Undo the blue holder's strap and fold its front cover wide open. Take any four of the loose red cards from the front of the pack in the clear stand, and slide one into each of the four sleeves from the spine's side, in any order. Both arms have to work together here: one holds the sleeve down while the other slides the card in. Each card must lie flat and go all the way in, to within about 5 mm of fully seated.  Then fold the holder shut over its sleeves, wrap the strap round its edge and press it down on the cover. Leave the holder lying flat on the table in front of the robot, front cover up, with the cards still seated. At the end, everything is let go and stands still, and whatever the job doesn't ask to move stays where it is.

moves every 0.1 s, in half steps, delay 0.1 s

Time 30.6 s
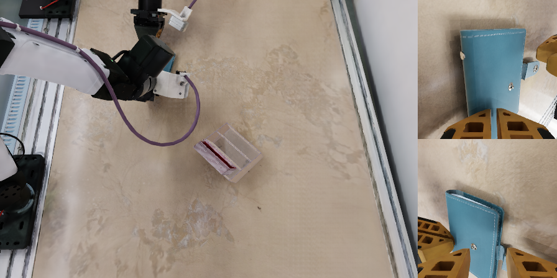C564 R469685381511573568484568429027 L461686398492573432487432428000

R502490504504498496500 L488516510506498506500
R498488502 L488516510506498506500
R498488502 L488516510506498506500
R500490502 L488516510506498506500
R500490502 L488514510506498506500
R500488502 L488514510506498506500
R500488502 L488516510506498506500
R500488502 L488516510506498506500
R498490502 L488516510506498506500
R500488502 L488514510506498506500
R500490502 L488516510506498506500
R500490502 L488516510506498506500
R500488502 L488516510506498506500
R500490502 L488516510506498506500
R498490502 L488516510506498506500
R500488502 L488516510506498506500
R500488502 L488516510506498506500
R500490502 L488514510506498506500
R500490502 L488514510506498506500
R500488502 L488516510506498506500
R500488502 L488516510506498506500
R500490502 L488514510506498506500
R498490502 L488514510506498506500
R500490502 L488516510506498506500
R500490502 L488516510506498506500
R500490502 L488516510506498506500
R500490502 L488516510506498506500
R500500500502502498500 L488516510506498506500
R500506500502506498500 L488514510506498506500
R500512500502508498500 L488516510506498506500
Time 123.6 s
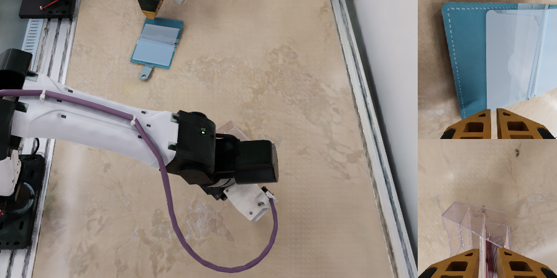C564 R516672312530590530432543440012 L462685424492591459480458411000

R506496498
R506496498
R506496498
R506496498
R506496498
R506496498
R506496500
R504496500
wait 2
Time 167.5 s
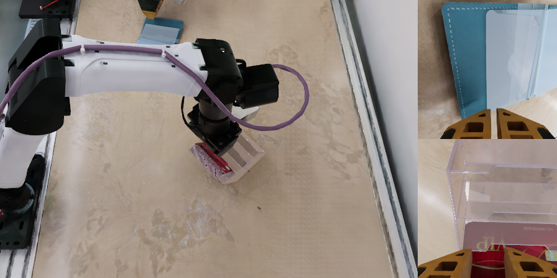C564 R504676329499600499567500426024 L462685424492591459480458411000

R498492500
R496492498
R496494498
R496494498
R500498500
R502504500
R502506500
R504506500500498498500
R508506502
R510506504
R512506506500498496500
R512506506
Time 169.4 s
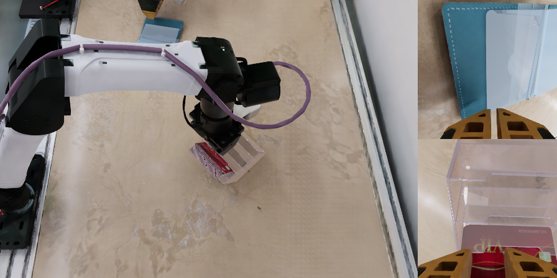C564 R505675329501600499568499427024 L462685424492591459480458411000

R504504502
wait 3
R502504504500500502500
R502508506498500506500
R504508508498502506500
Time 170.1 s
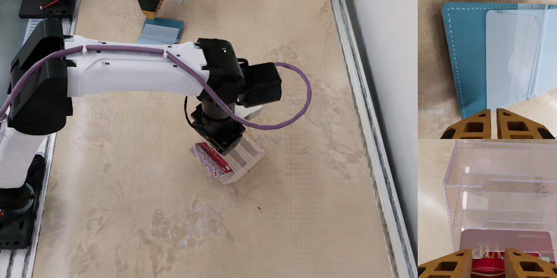C564 R506676330502600500568499427024 L462685424492591459480458411000

R498508508498502508500
R492504508498502508500
R492502508498502508500
R492502510498502508500
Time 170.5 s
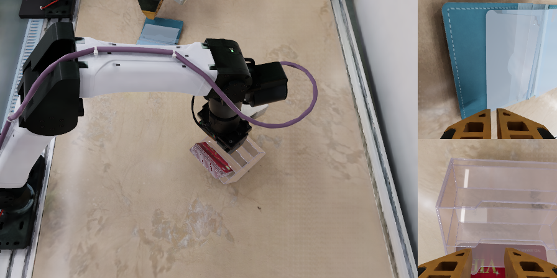C564 R509677331502600500568498427024 L462685424492591459480458411000

R494504510498502508500
R492504510498504508500
R492504510498504508500
R488502506498504510500
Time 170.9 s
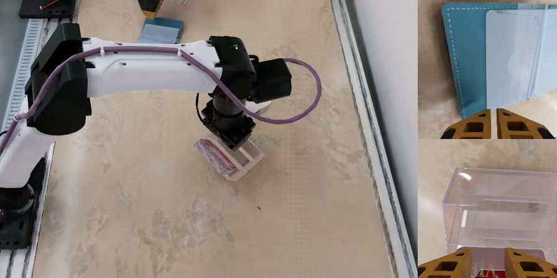C564 R511678333502600500569498428024 L462685424492591459480458411000

R486502502498506508500
R484500498498504508500
R484498498498504506500
R484498498498504506500
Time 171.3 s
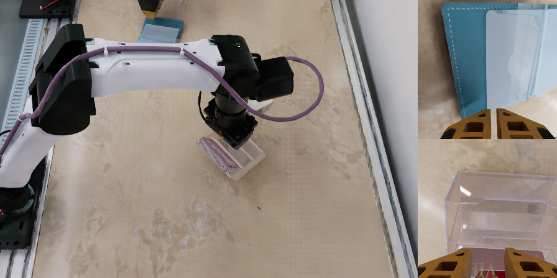C564 R512678334502600500569498428024 L462685424492591459480458411000

R484498496498504506500
R484498498498504506500
R484498498498504506500
R484498498498504506500
R484498498498504506500
R484498498498504506500
R486498498498504506500
R488498498
R492498498
R494500500
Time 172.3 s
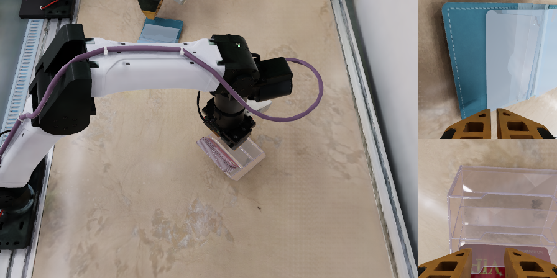C564 R511678333500600499569499427024 L462685424492591459480458411000

R496498500
hold
hold
hold
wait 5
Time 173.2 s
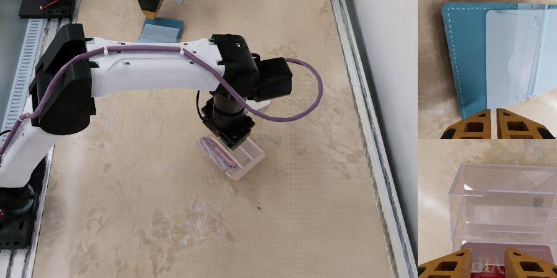C564 R510678333499600499568500427024 L462685424492591459480458411000

hold
R496478498
R492456498
R488446494500500498510
R484440490502498498510
R476442488500498498514
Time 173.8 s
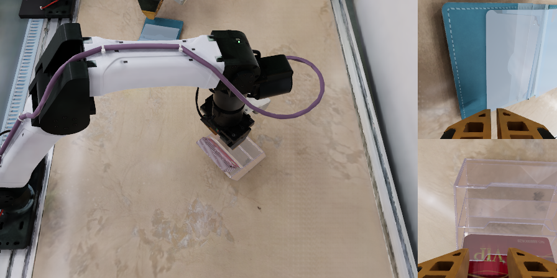C564 R509675333497600498568501427031 L462685424492591459480458411000

R474436486502498498509
R482444488502498494505
R488456490
R496472494
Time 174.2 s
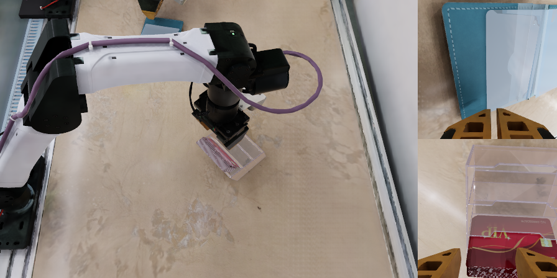C564 R506670332497600498568501427042 L462685424492591459480458411000

R502480496502500494500
R504482496
R504482496
R502482496
R504482496
R504482496
R504482496
R504482496
R504482496
R504482496
R502484496
R502488498
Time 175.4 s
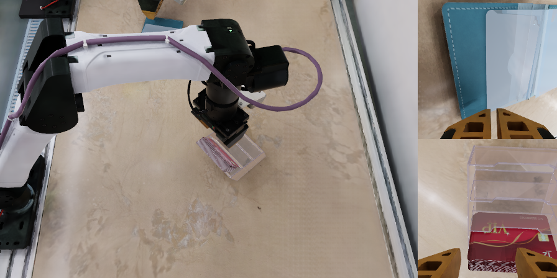C564 R506669332498600499568500427042 L462685424492591459480458411000

R500496500
hold
R500506500
R500506498
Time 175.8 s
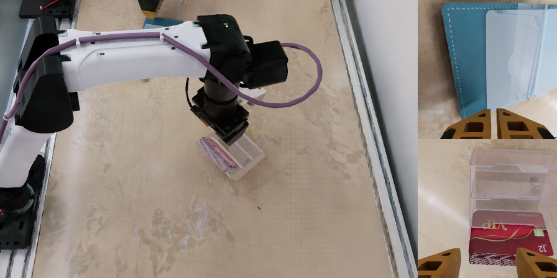C564 R506667332500600499568499427042 L462685424492591459480458411000

R500506498
R500506498
R500506500
R500506500
R500506500
R500506500
R500506500
R500506500
R502504500
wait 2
